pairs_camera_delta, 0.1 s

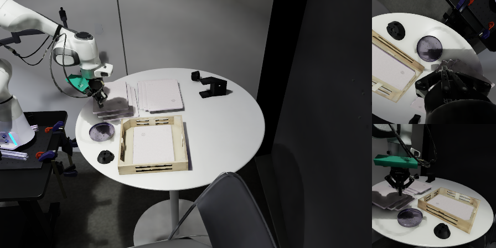R -391 -87 1488, 2 75 66, -70 -46 54, 2. Camera 1006, 0 -76 -65

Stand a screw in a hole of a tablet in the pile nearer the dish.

position x=-10 y=-4 z=-7 rotation rx=-1.4 ry=-0.3 rz=+1.0 grip=-1
